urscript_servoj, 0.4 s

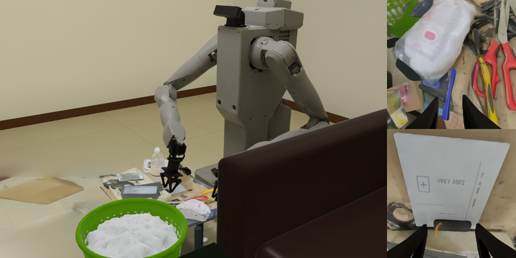R joints -46 -27 90 87 62 15 66, 488 -9 24, 23 -5 -97, 3 100 -4, 55. L joints -31 17 -1 -112 10 36 6, 394 250 62, 68 -15 -71, -22 -98 0, 27. Camera 1373 1485 967, -54 -77 -34, -82 57 0
servoj([-0.7952, -0.4708, 1.5650, 1.5144, 1.0772, 0.2620, 1.1589]) # right
rq_move(99) # right
servoj([-0.5452, 0.2930, -0.0179, -1.9601, 0.1687, 0.6197, 0.0993]) # left
rq_move(177) # left

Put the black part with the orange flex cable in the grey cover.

servoj([-0.7940, -0.4620, 1.5722, 1.4886, 1.0851, 0.2646, 1.1395]) # right
rq_move(101) # right
rq_move(178) # left
